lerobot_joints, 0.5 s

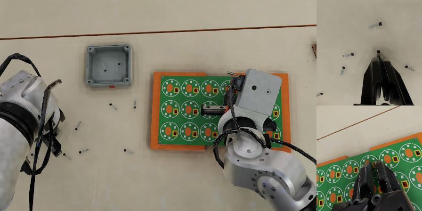R joints -36 -21 27 -4 66 43 -57, 362 -82 34, 77 -1 -64, -3 -100 -1, 8. L joints -99 44 -132 35 103 -47 44, 295 232 13, -12 12 -98, 73 68 -1, 2. Camera 163 -12 690, 26 9 -96, 1 -100 -8
{"right_j1.pos": -36.0, "right_j2.pos": -21.5, "right_j3.pos": 27.0, "right_j4.pos": -4.4, "right_j5.pos": 66.3, "right_j6.pos": 42.5, "right_j7.pos": -56.5, "right_grip.pos": 10, "left_j1.pos": -98.7, "left_j2.pos": 43.6, "left_j3.pos": -132.1, "left_j4.pos": 35.5, "left_j5.pos": 103.2, "left_j6.pos": -46.8, "left_j7.pos": 43.7, "left_grip.pos": 2}

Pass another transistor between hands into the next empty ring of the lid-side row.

{"right_j1.pos": -29.4, "right_j2.pos": -27.2, "right_j3.pos": 24.5, "right_j4.pos": -21.3, "right_j5.pos": 69.1, "right_j6.pos": 41.9, "right_j7.pos": -51.6, "right_grip.pos": 11, "left_j1.pos": -103.8, "left_j2.pos": 52.7, "left_j3.pos": -127.1, "left_j4.pos": 29.1, "left_j5.pos": 93.0, "left_j6.pos": -52.8, "left_j7.pos": 36.9, "left_grip.pos": 0}
